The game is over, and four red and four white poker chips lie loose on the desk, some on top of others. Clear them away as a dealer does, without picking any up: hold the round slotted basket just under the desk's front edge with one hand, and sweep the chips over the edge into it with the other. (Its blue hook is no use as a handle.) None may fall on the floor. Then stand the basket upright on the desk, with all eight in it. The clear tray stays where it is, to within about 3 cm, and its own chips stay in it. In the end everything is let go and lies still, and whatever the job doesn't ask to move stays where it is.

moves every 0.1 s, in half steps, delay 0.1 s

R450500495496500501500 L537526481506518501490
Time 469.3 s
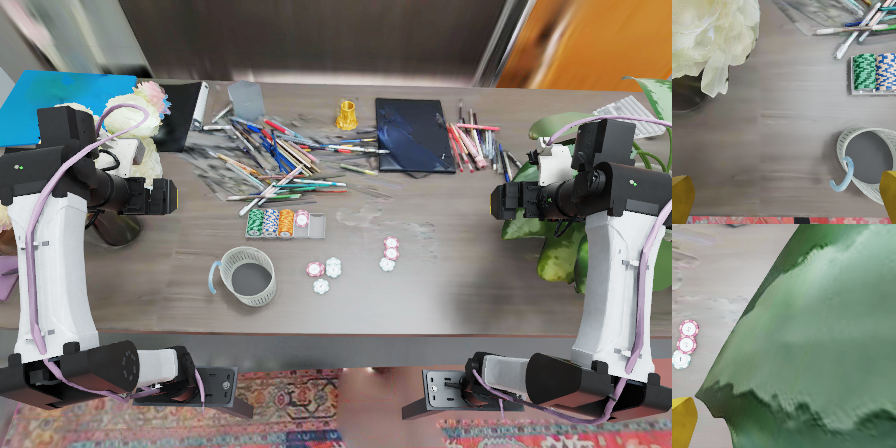C559 R591642348502586550600498501094 L412645348500589546600499502095

R398500490491500502500 L573552463512536501490
R358500484489500504500 L605568449518550502484
R358498478485508503500 L612554456531556500489
R372506477483518503500 L611548469537558500484
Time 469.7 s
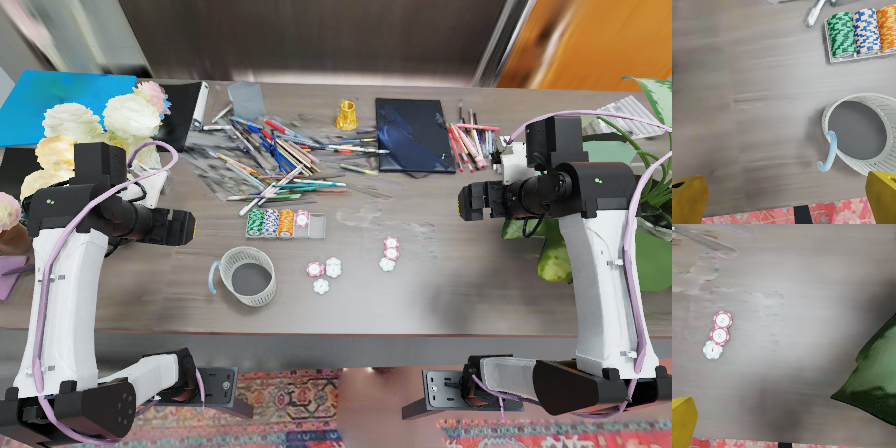C559 R568642348496588547599499511094 L426658338509589545598499481075

R376516477482522500500 L612552475535558497489
R391538476484524499490 L611556477533558497484
R400548479490522500490 L611558479534556495489
R420562483494522499480 L600558483534552495488
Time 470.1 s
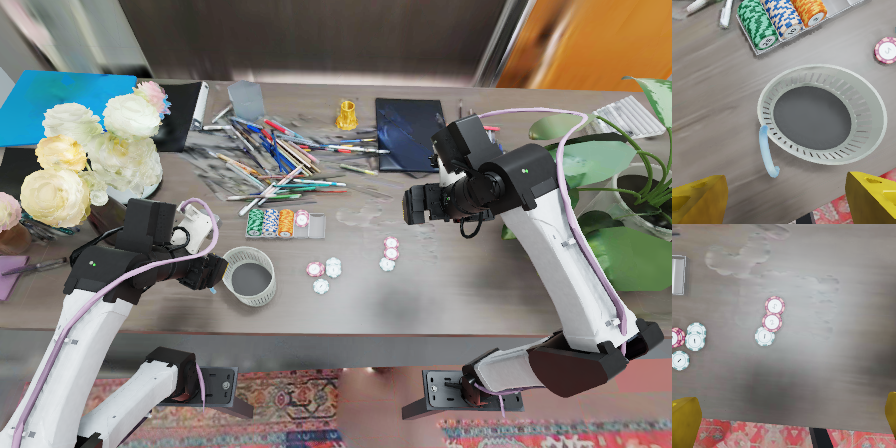C559 R545646345496592540599500510085 L444672328526584548586503449055

R428576491498520498485 L591554487534546495493
R433586498500516498479 L581552495534542495493
R432590504504514499486 L576552498534542493500
R429588505506512501479 L551524509526526491500
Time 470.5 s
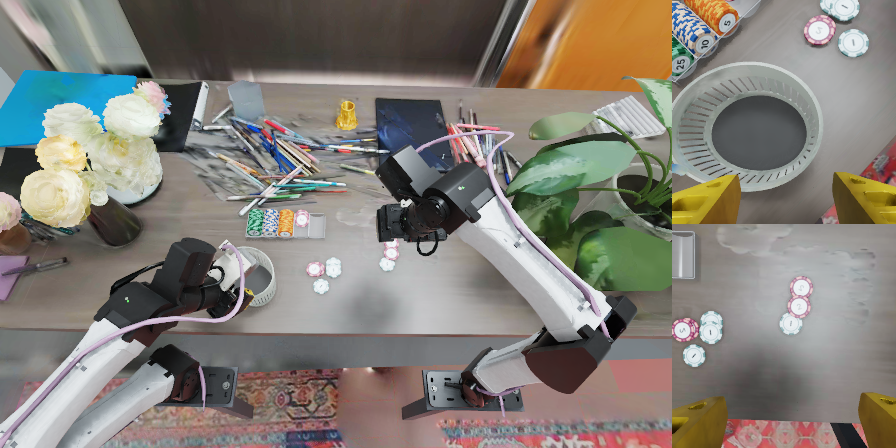C559 R535658342499593537600499506061 L456684322539580546570507429046

R427588507508510502486 L533496519522512491500
R425588508508510502480 L521470527521504490500
R427588507508510502486 L513472523516502491500
R451558508506508501492 L509478516513500495500
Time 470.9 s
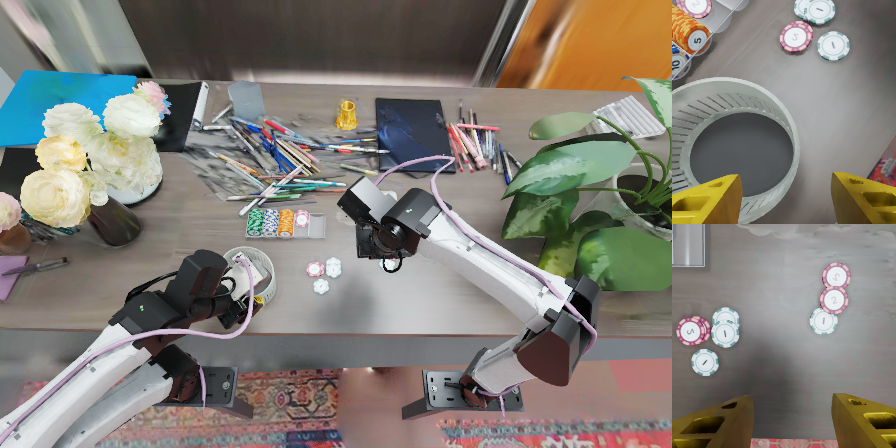C559 R523673341499593537600499505034 L460688322544576547564511424045

R476528509506508501500 L507482514511500494500
R496504509506506501500 L506484511509500496500
R505500505504506499500 L505490507
R508502502503504497500 L502496502
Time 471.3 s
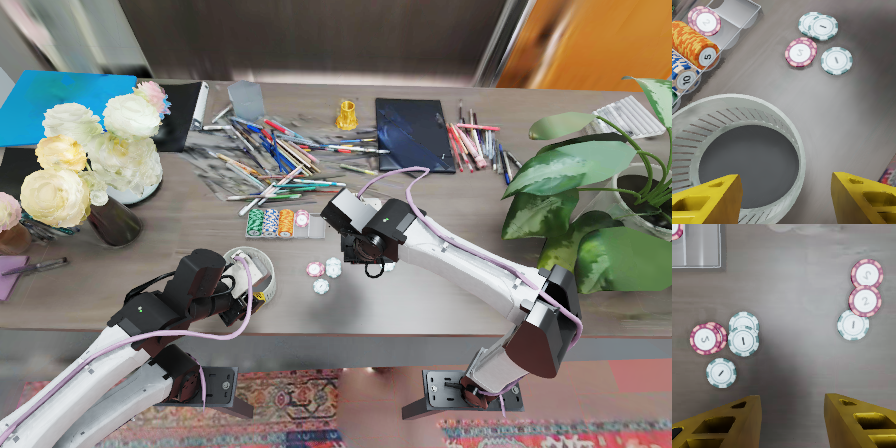C559 R517678342498592539600501503030 L461685323546573551564513424045

R510502500501504494500
R509502498
R509502498
R507504495
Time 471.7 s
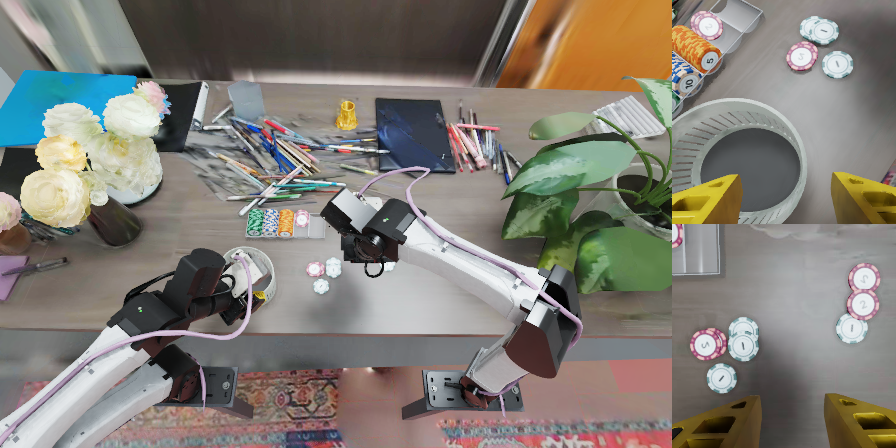C559 R518678343499592540600500501030 L461685324546573551564513424045

R505504495
R503504495
R501504496
hold
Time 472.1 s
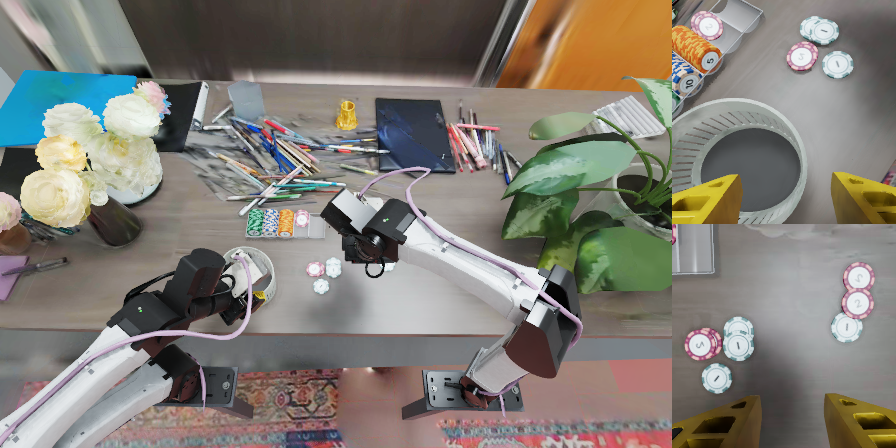C559 R518678342500592540600499501030 L461685324546572551564513424045

hold
hold
L504528499498508500495
L510554500498516500495
L514570503498516502493
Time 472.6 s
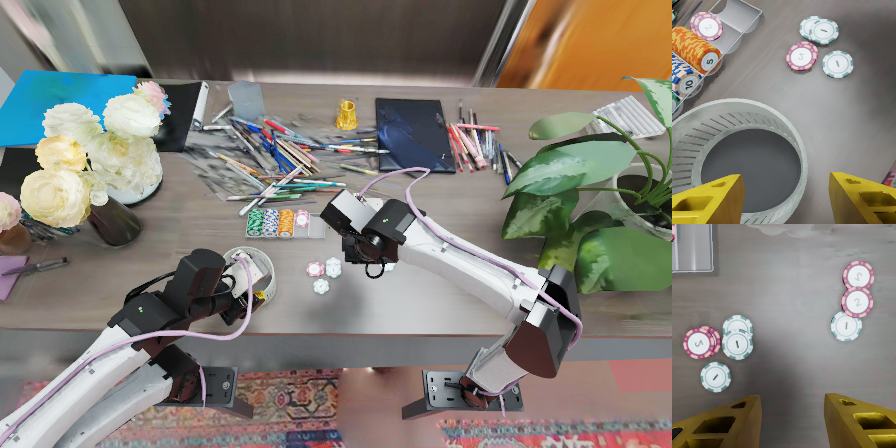C559 R518678342501592539600499501030 L461687324546573551563514424042

L521564507500512500500
L528550514503508495494
L528544520506506493500
L524530520506504493491
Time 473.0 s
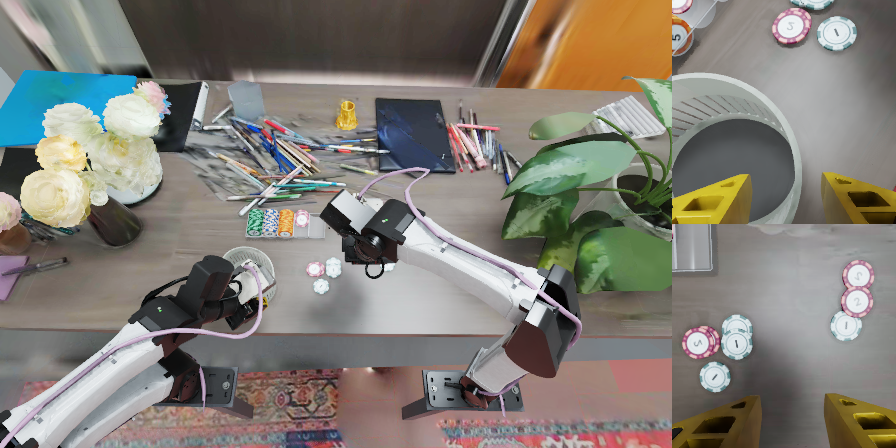C559 R518679342501592539600499501030 L462699324546575547560513421034

L523518515506504493491
L520502510506504493491
L513502505503502495491
L508502502501502496491
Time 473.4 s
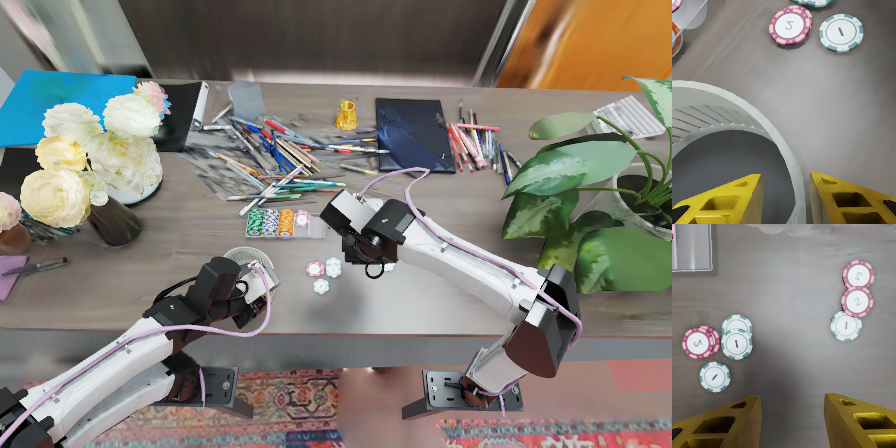C559 R518679342501592539600499501030 L464702326547574548559514420020

L504504499498502498491
L503506497498502498493
L503508495497502497494
L503508495496502499495
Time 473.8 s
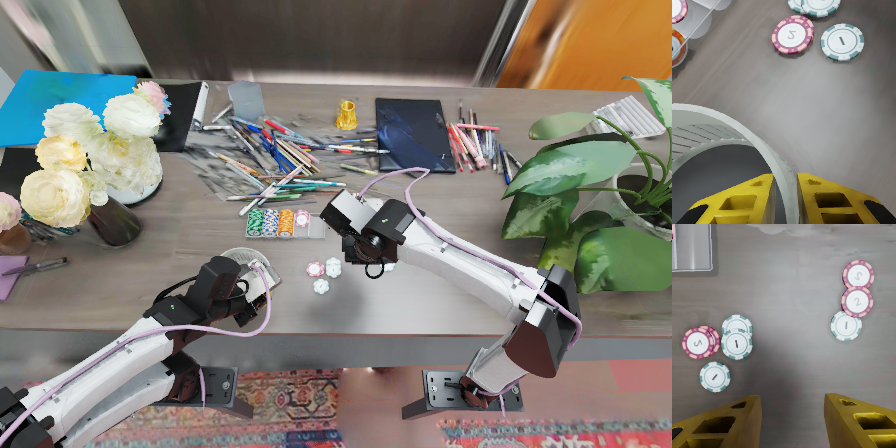C559 R518679342501592539600499501030 L465702327548573549559515421011

L501508494496500499495
L501506494496500499495
L499506496498500500506
L499506496
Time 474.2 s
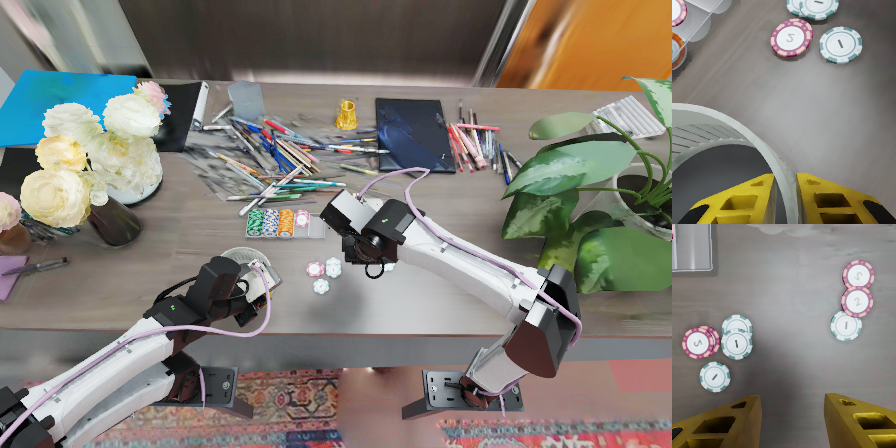C559 R518679342501592539600499501030 L465701327549572549559514420010

L499494496
L499482494
L498450479
L499420465
L499422475
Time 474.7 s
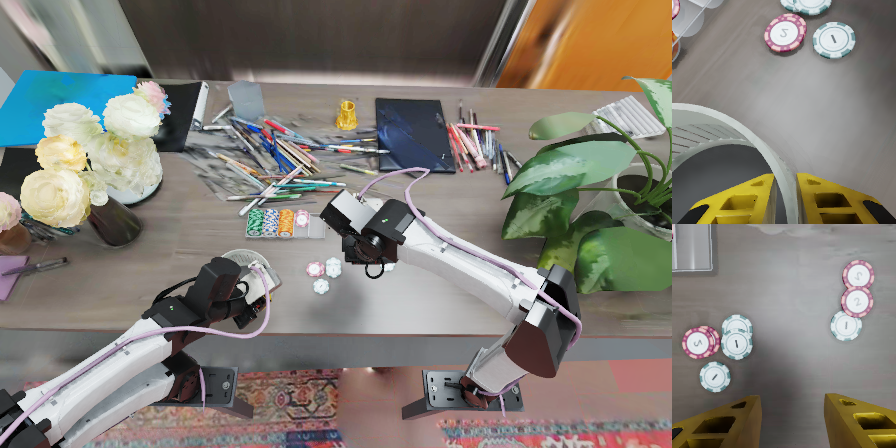C559 R518679342501592539600499501030 L465700324549574546558513419010

L495440493
L487478503499492504500
L489488506499492504500
L494480511503494503500
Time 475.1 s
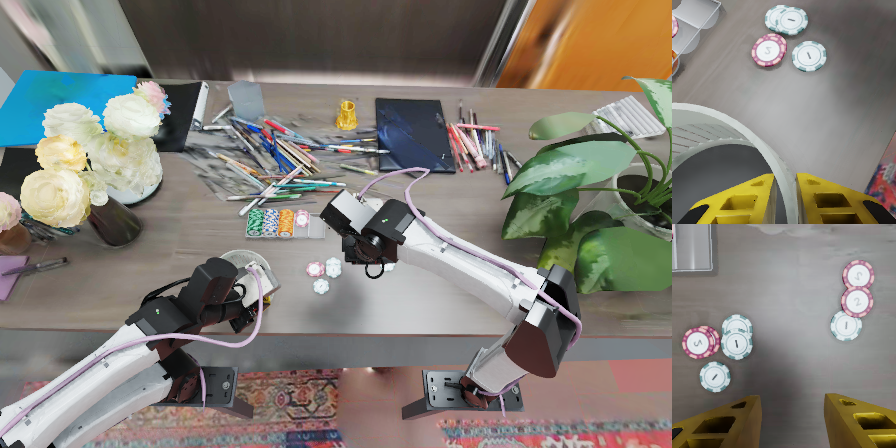C559 R518679342501592539600499501030 L466694321551574545556511418010

L497476514508494500500
L499474514508496500500
L501480513507496497500
L500486508
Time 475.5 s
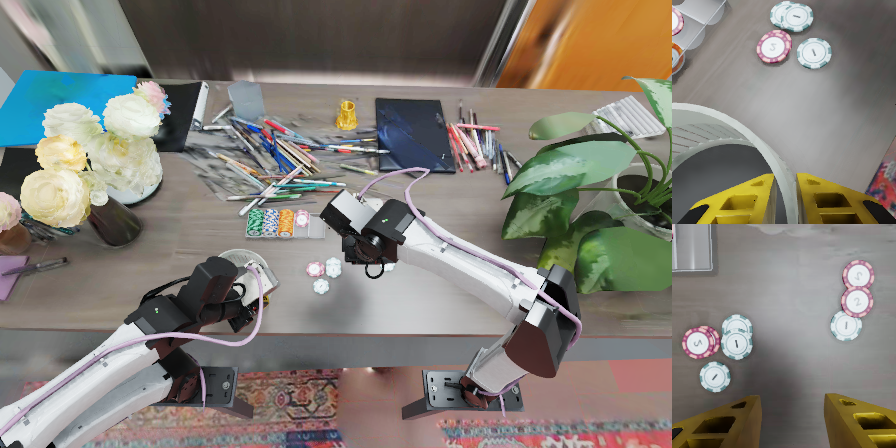C559 R518679342501592539600499501030 L465692322549574546558512419010

L501494504
L502496502
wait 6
L536502467503500503500
L572506434507498506500
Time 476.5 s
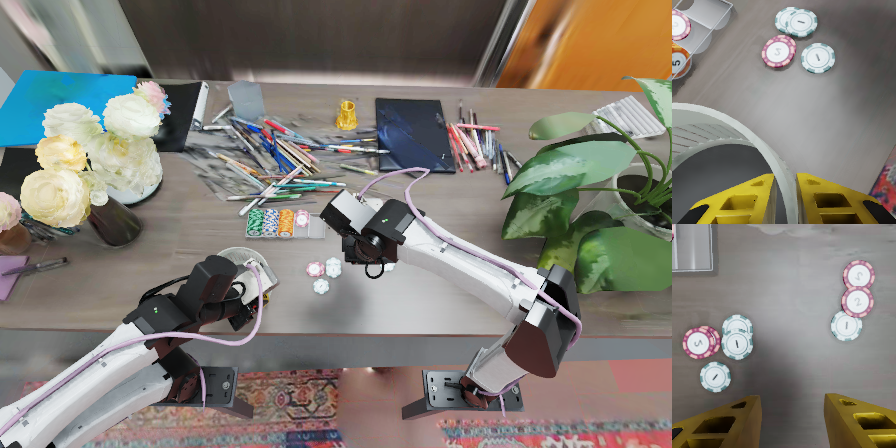C559 R518679342501592539600499501030 L465692322548574548559514420010

L598508406511496506500
L589510417513480507500
L579508435515466505500
L580502442518462502500
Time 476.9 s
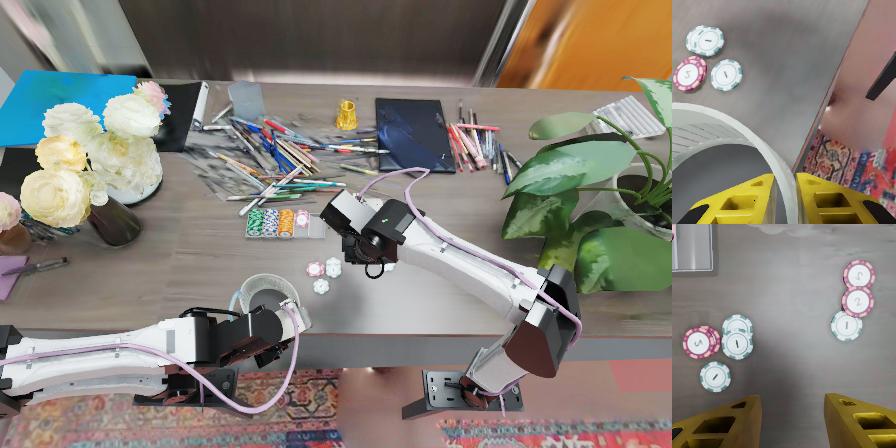C559 R518679342501592539600499501030 L483694302549576542546518413010

R466526515500492500500 L585498438521464498500
R432552530500484500500 L586496433521468498500
R402576544502478502500 L583506430520472502500
R386574553503476505500 L574516430521476507500
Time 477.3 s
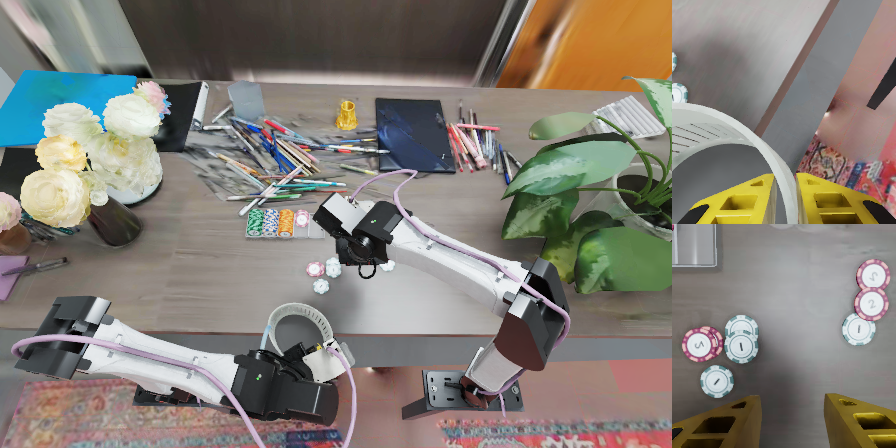C559 R514686343502593537600496505030 L501695287544575550553524419010

R377558559508474510500 L552552448521480509500
R372548564510474512500 L532584464518484512500
R377554559508472512500 L502618492518488512500
R386564555506472510500 L492632507514492509500
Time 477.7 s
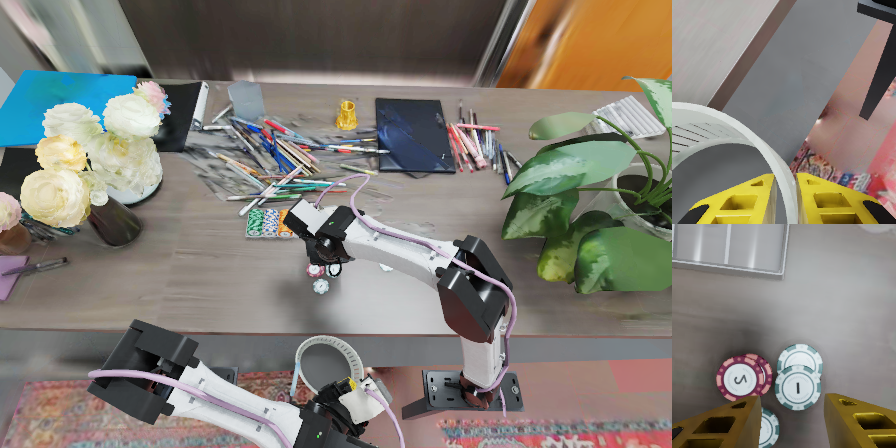C559 R495702352497593536598496518030 L515706275537573557559529424010

R418562540505480507500 L489636514513494505500
R445554529505486507500 L487642514511498504500
R468534518507492508500 L486634515511498504500
R476520515507496508500 L486622517510500502500
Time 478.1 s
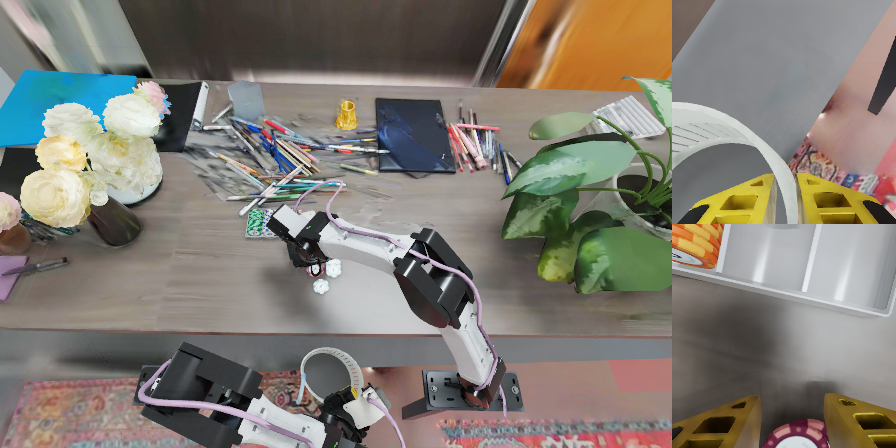C559 R487713356494593536597497525030 L516725275536573558560530426010

R484518509505498505500 L485594530510500502500
R490524506 L481572541511500504500
R495528503 L476544562511500506500
R498528502 L471528578512500509500
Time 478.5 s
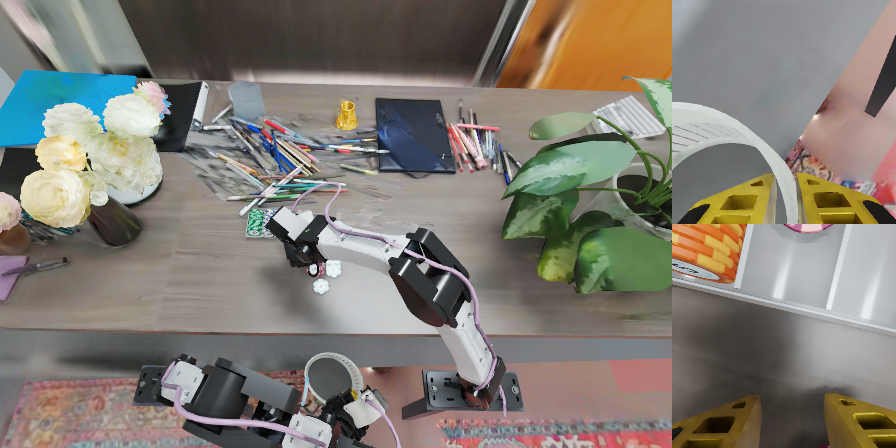C559 R485716357491592538597499526030 L518739276538572558561527426010

R498526502 L466520583512502513500
R497522503 L466516581511506515500
R500522500 L470512553509508514500
R502522498 L474510525507508514500
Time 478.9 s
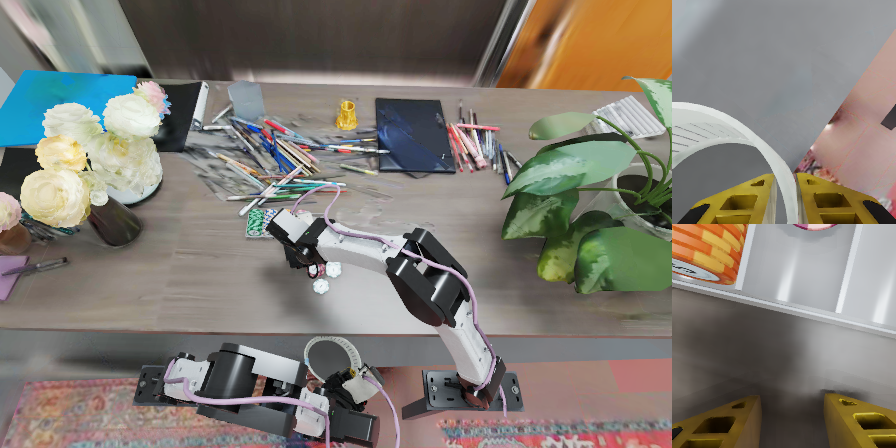C559 R484717357489591539597500526030 L517741290536571561564529429010

R505522497 L476508505506508511500
R505522497 L474508498505508513500
R507522497 L471510500505506513500
R507522497 L467510501505506515500
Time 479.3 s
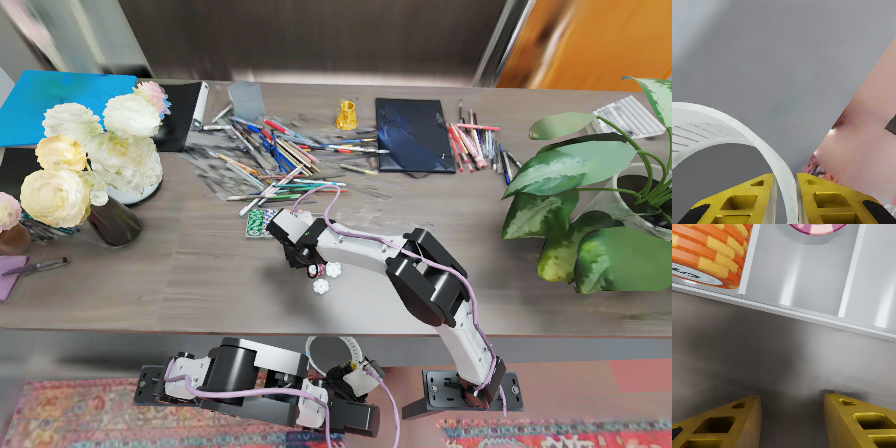C559 R484717358489591540597500526030 L518741291538570561563529428010

R507522495 L471510502503504513500
R507522495 L477506501504502511500
R508522493495498497500 L487502501503500507500
R508522493495498497500 L494500501
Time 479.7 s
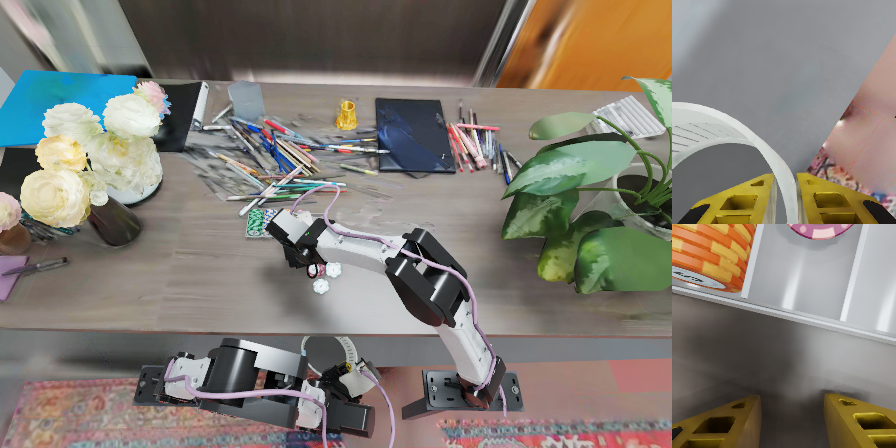C559 R483717358489591540596500527030 L514742291535571561560533427010

R508522493495500497500
R510520494495500497500
R510520492495500497500 L502496502
R510520492495500497500 L502496500
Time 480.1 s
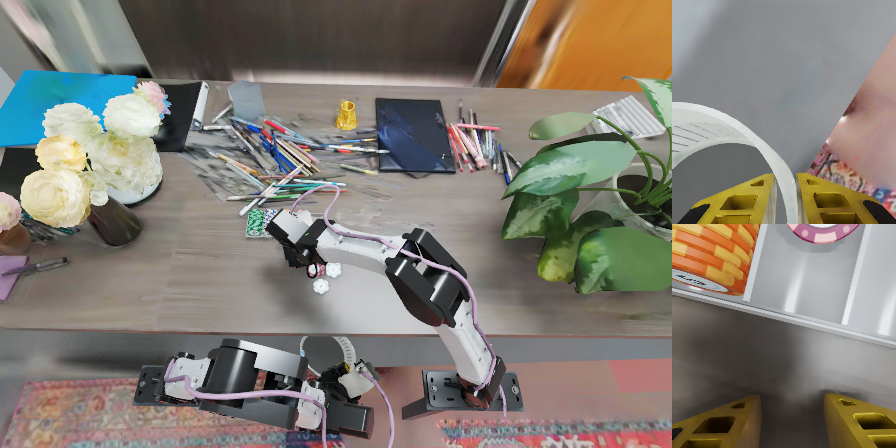C559 R483717358488590541596500527030 L514742291534571561559534427010

R512520492493500494500 L504496501
R512520490493500494500 L504496501
R512520490493500496500 L504496501
R512520490493500496500 L504496501
R512520490493500496500 L504496501
R516516483493500496500 L504496501
R519514478491500496500 L504496501
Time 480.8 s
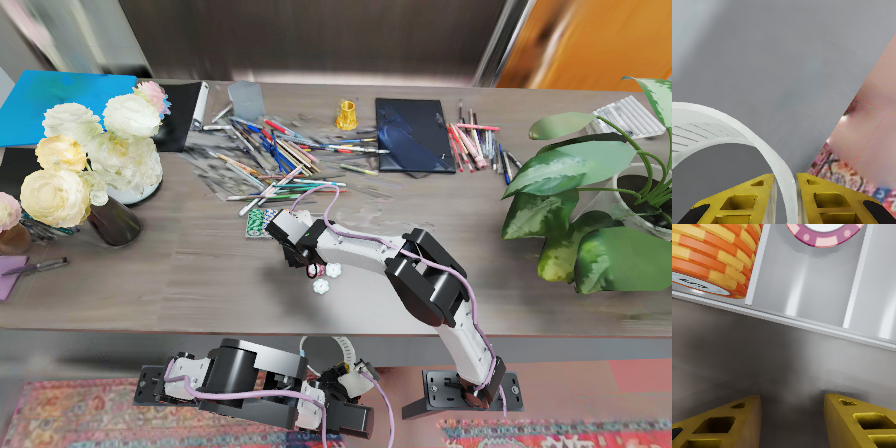C559 R483717359488590542596500527030 L514742291534571561559534427010

R526514467491500494500 L504498501
R530512457491500494500
R537514442489500494500
R547514426488500491500
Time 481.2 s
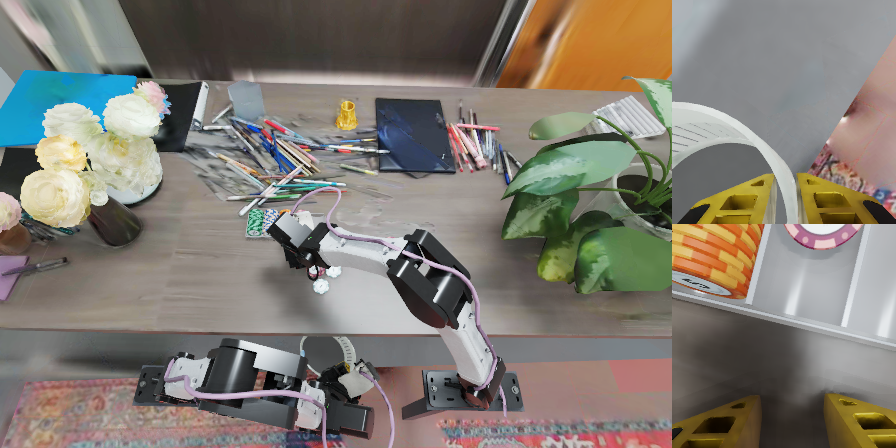C559 R483717358486588545596502527030 L514742291534571562560534427010

R552514411484500490500
R555514405484502490500
R556514400482502490500
R558514394482504490500
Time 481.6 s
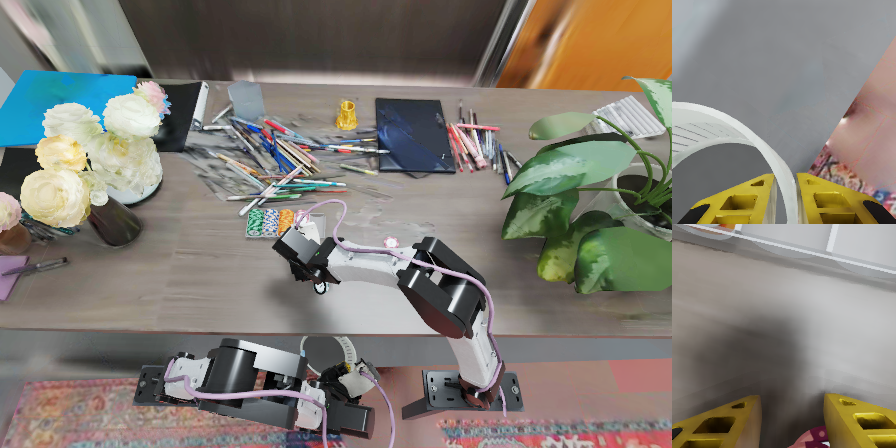C559 R487717350485588546596501528030 L514742291534571562560534427010

R558514390482504490500
R559514388482504490500
R557514387482504490500
R557514389482504490500
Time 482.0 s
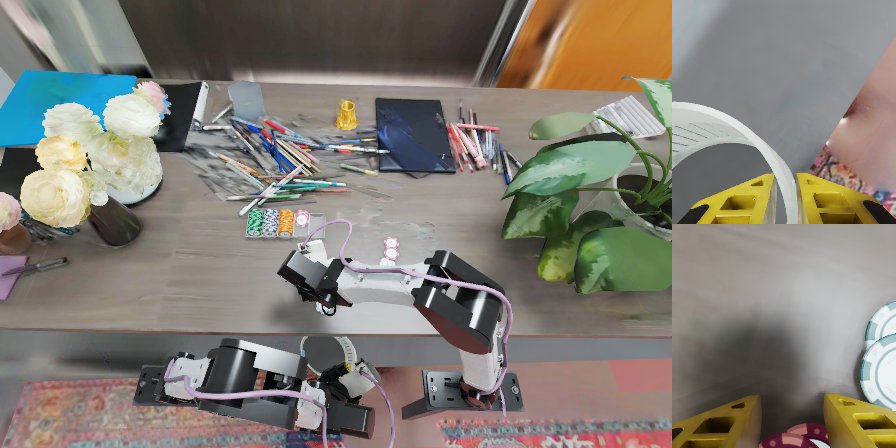C559 R492717337485588546596501529030 L514742291534571562560534427010

R556514393482504490500
R555514397482504490500
R554514399482506490500
R556514402482506490500
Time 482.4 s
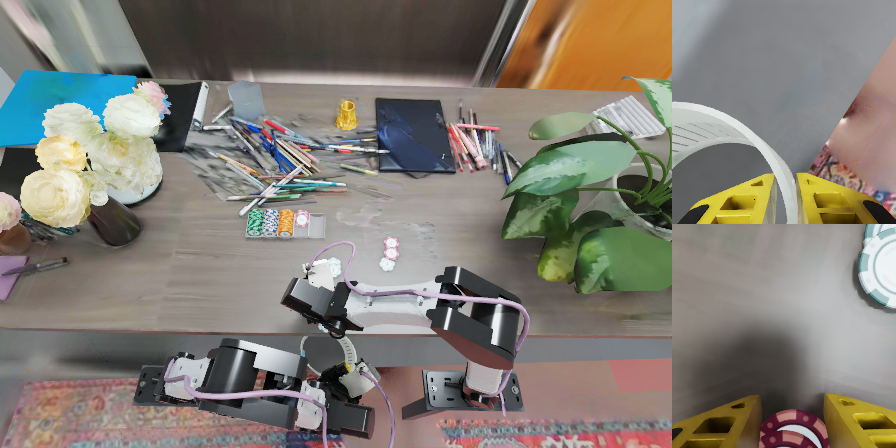C559 R495717325485587546596501529030 L514742291534571562560534427010

R558514402482506490500
R564512403480504488500
R553494423480504488500
R540474445480506488500
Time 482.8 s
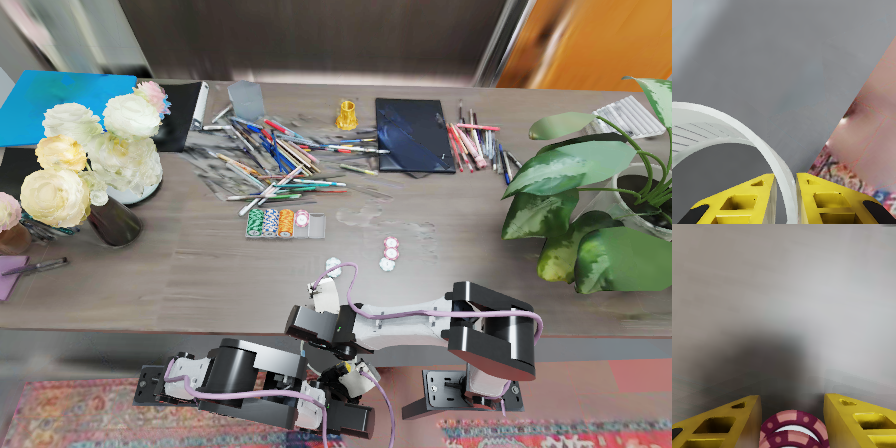C559 R498717314484587546596502529030 L514742291534571562560534427010

R546448506482510488500
R549422558488514491500
R561422607492520498500
R560424638501522506500
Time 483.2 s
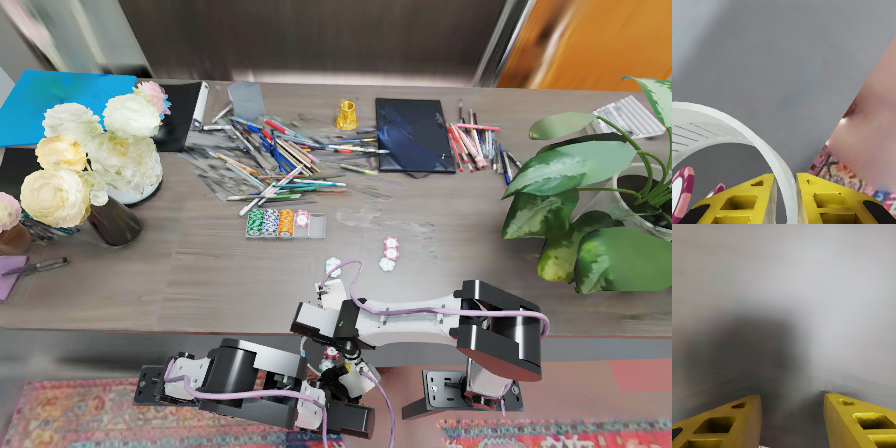C559 R507715318496593537598496521030 L514742291534571562560534427010

R559436644504518509500 L524500501
R555442645506516510500 L551500501
R546442649510514510500 L571502503
R543444654510514510500 L569512505
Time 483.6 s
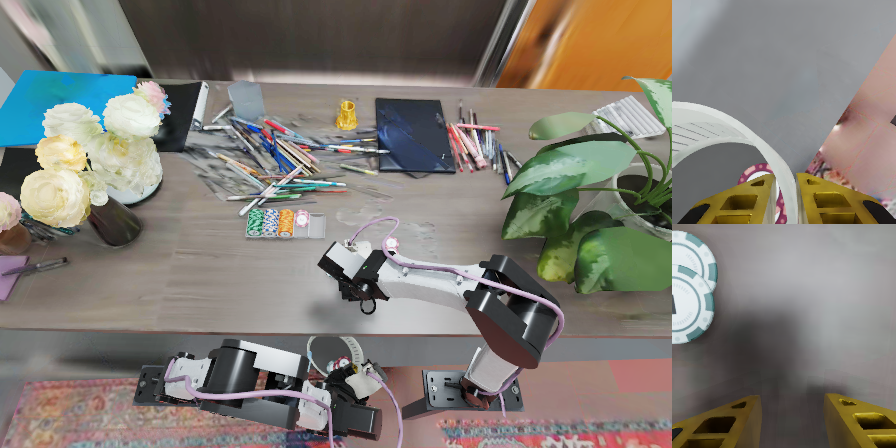C559 R519713338502593535600495507030 L521740290537570561561531427010

R544452655510514508500 L553522511501502513500
R548454656510514508500 L547526512503502515500
R550452658511516506500 L524526511501502515500
R549452660513516507500 L505524507501502515500
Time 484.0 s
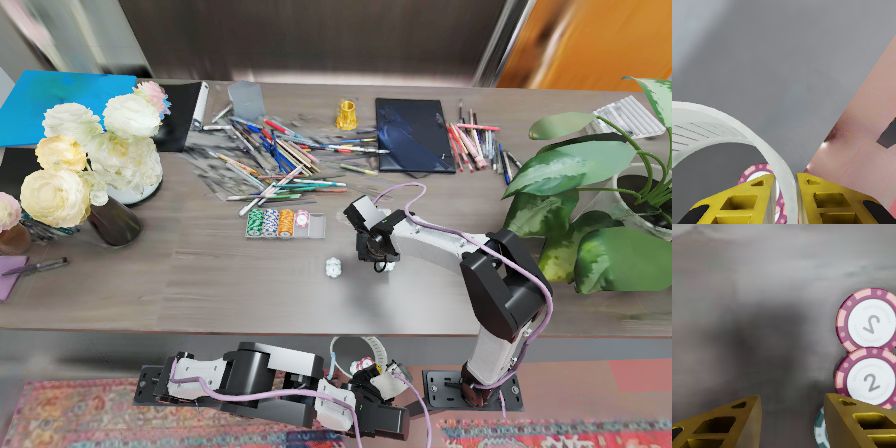C559 R530712361505594534600496495030 L534739290539569561562530427010

R537476623511512504500 L484524507501502515500
R523500583509506504500 L482524508499502514500
R507508542509500504500 L486524507500502510500
R489502530511498506500 L486522507500502510500
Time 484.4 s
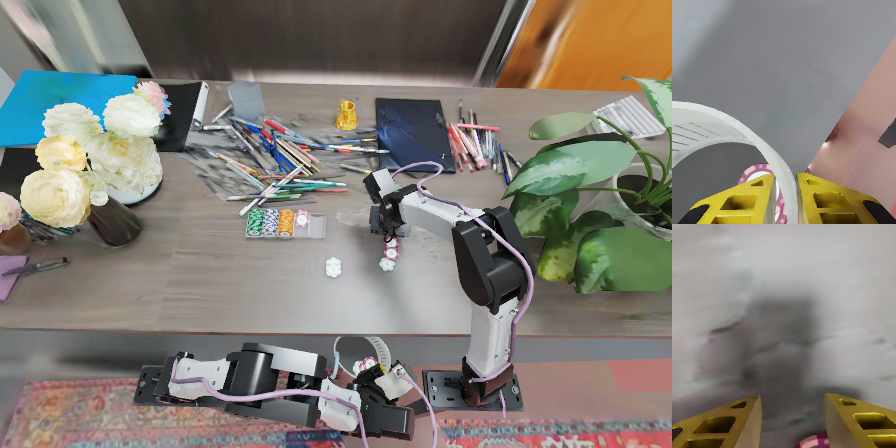C559 R539717378508594534599496486030 L535739290537569562561532427010

R490496527513498507500 L489520504498502508500
R496502520509500504500 L491514502499502506500
R503506505 L496508499
R510510492 L498504498
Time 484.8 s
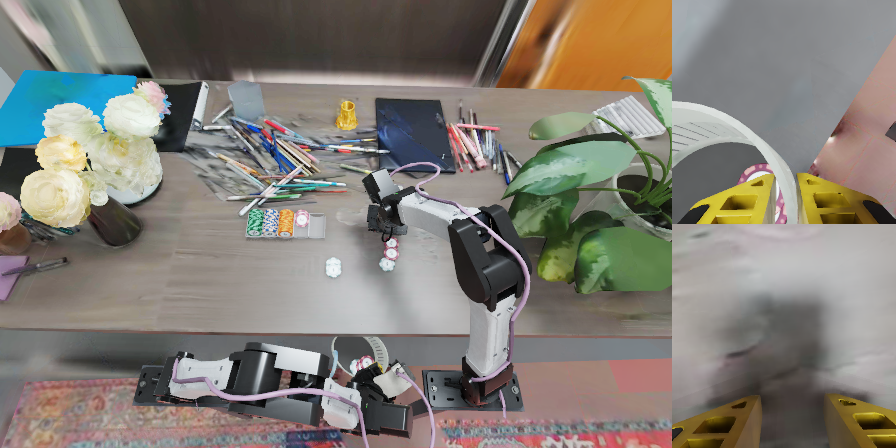C559 R537717381505592539599500487030 L534742291535570562559534427010

R518512475 L498504500
R523512462
R528512447494500499500
R536514428489500496500
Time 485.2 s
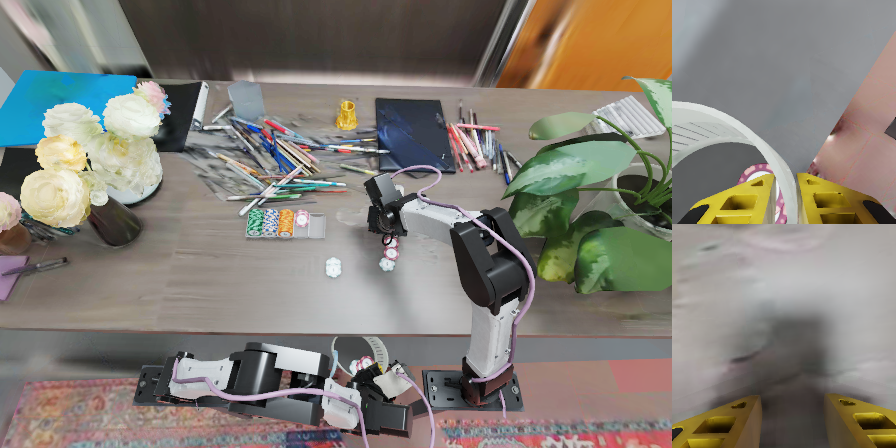C559 R537717381503589546599503487030 L534742291535571561559534427010

R541514406485502495500
R543514397481502494500
R539514386481502494500
R530514378481502494500
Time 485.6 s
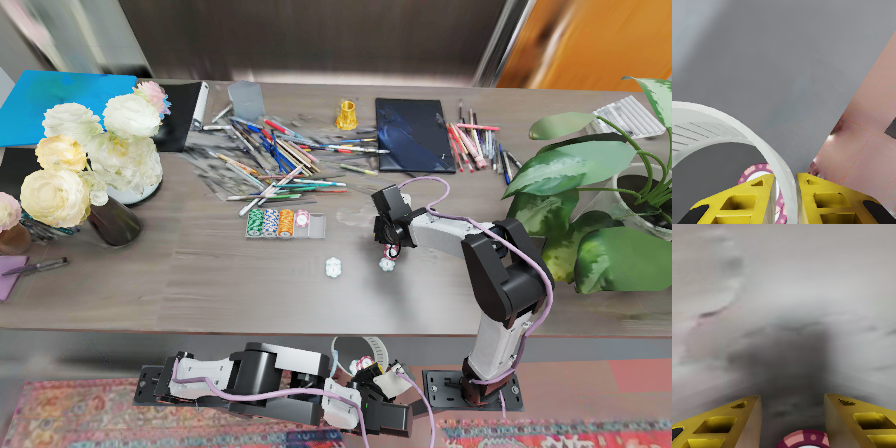C559 R541717373503588548599503488030 L534742291535571561559534427010

R522514370480502496500
R514514370480504496500
R505514372480504496500
R499514373480506498500
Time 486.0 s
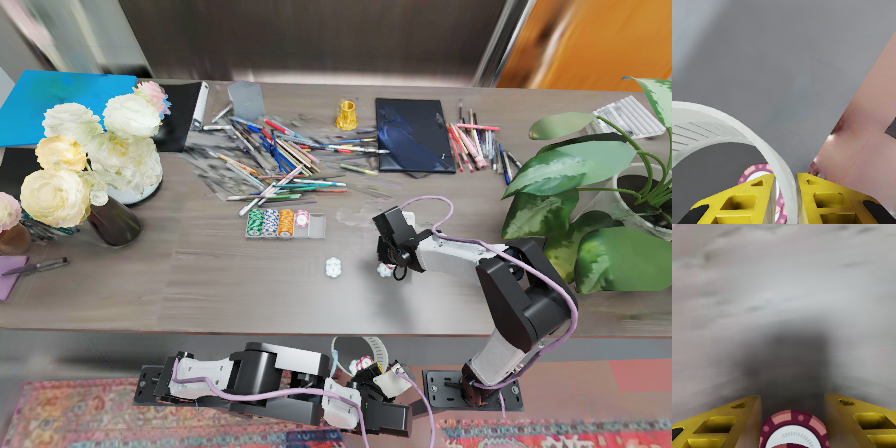C559 R541717360504588548599502489030 L533742291535571561559534427010

R494514374480506498500
R492514374480508498500
R488514375478508497500
R486514376478508497500
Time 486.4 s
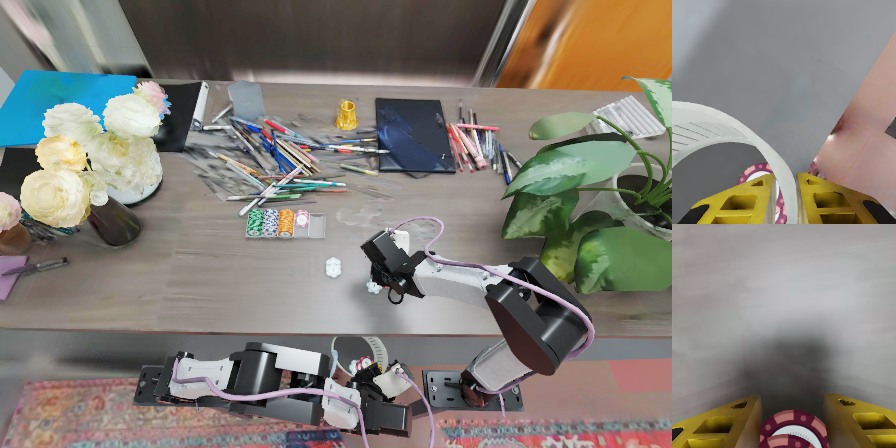C559 R536717344503587549600502491030 L533742291535571561559534427010

R485514378478508497500
R485514380478510497500
R485514380478510497500
R486512383478512499500
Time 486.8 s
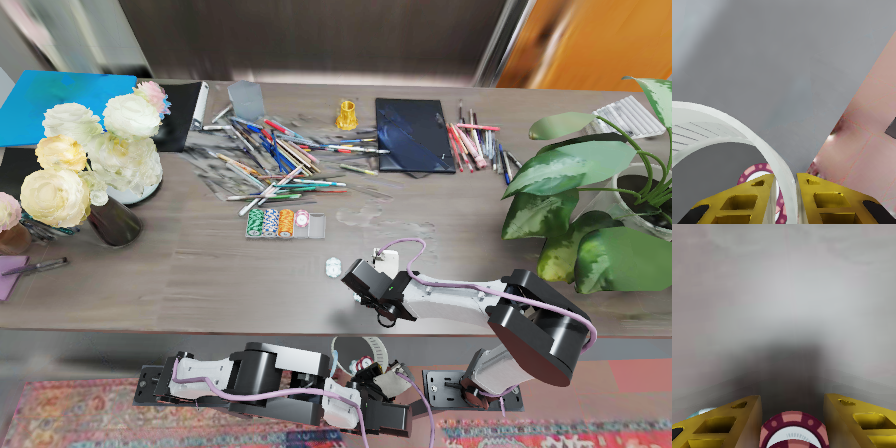C559 R529717333503587549600501491030 L533742291535571561559534427010

R488512387478510499500
R488512393478512499500
R489512397478512499500
R489512399478512499500
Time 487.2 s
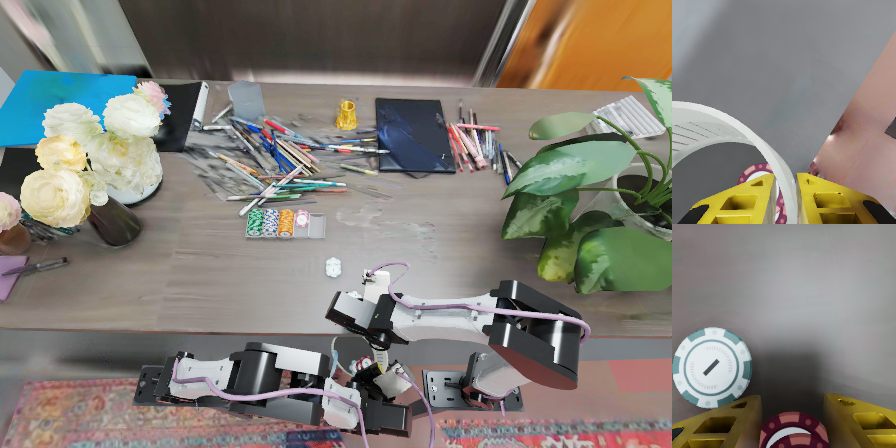C559 R524717321504587550600501491030 L533742291535571561559534427010

R493492419475510501500
R497472440475510501500
R497426477477508501500
R494380511485502501500
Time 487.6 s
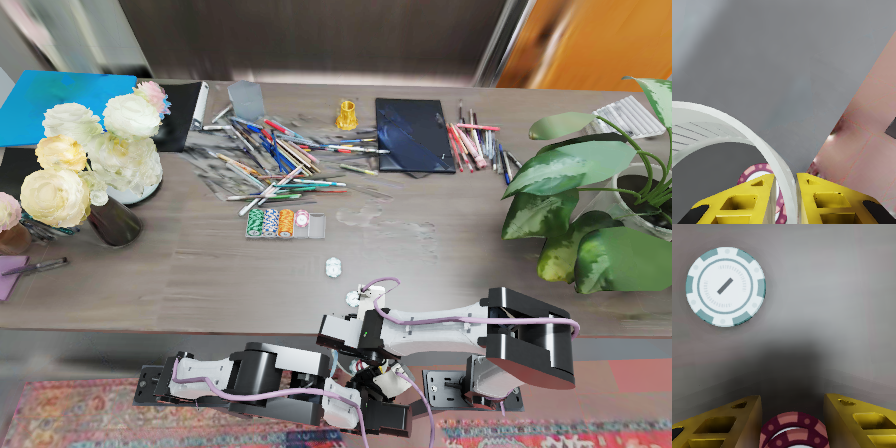C559 R522716310507590542599498490030 L533742291535571561559534427010

R477336540495494505500
R470312555501486506500
R472308553502478502500
R479314549501472496500
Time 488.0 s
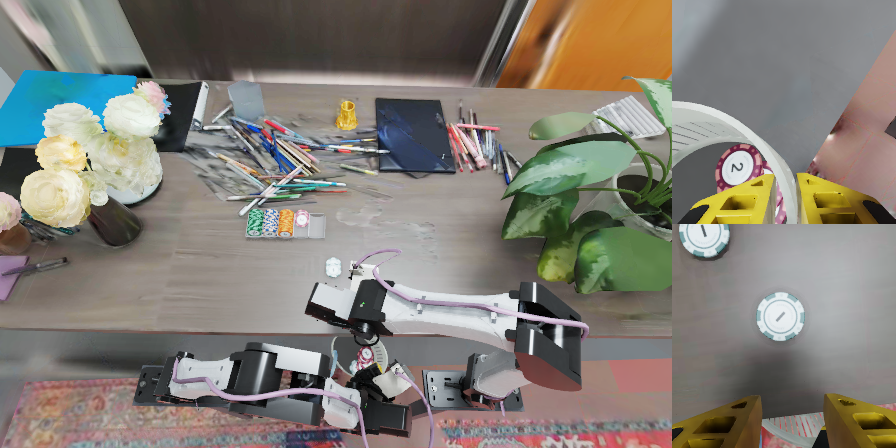C559 R514697317502592540600502491030 L533742291535571561559534427010

R500370527499478494500
R517426508500486490500
R530470492498492489500
R524474495499496494500
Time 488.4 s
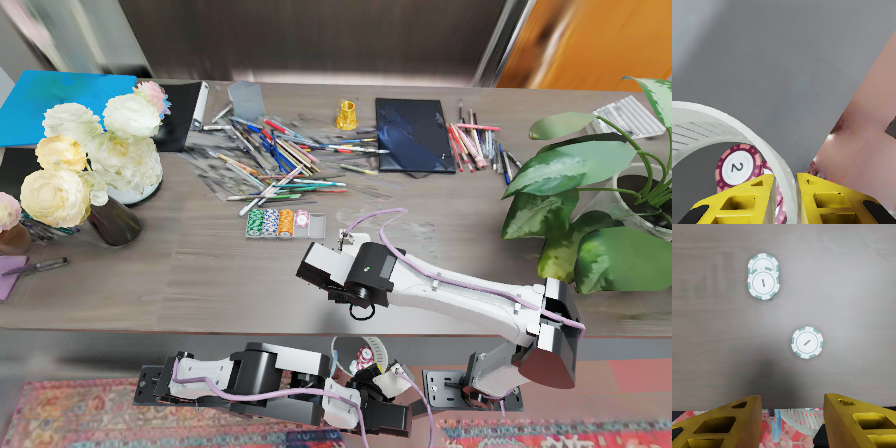C559 R511681323499592539600501500030 L533742291535571561559534427010

R515468499
R510466502
R505466503505500505500
R501468504507500508500
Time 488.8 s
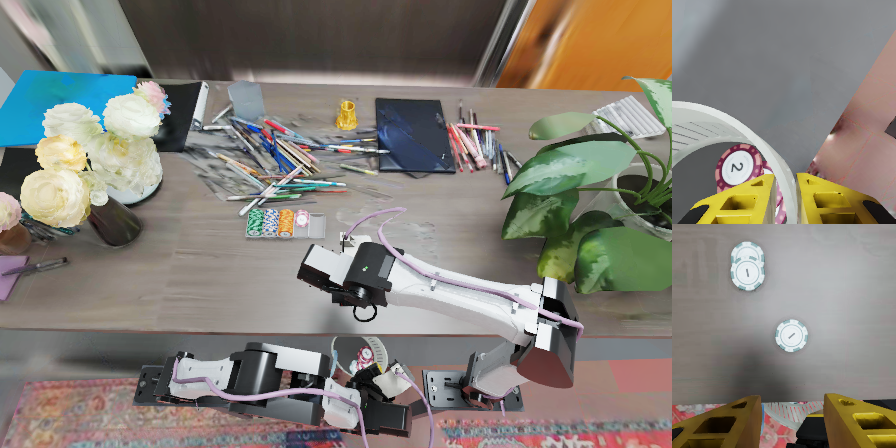C559 R513681322503593538600496502030 L533742291535571561559534427010

R499474504507500508500
R501482504505502505500
R499492504
R499500506
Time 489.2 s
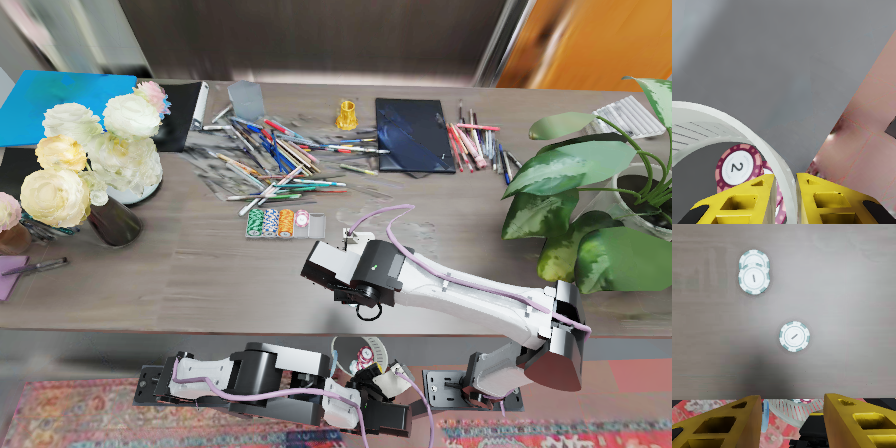C559 R513677322500592539600500502030 L533742291535571561559534427010

R499502504
hold
hold
hold
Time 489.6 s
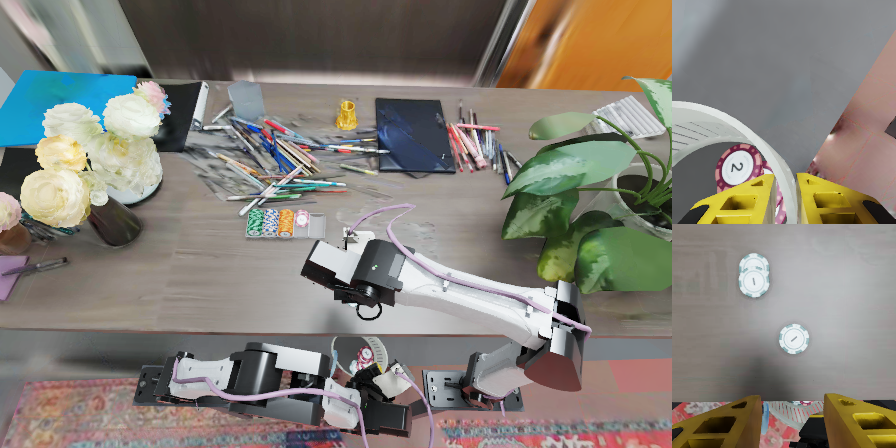C559 R513677322500592540600499502030 L533742291535571561559534427010

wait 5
R501542523 L484498499
R504580546 L467498499
R509616563 L467498499
R502628568 L486488497
